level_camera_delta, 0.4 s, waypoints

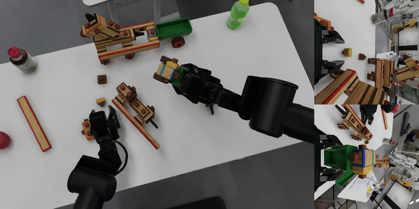R 72 822 322, -58 59 56, 39 -40 83, 52. L -193 1006 264, -25 50 83, 96 1 28, 50. Camera 1045, 0 96 28, 100 0 0

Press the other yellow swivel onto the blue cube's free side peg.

R497500498500499500459 L501498502502502500499
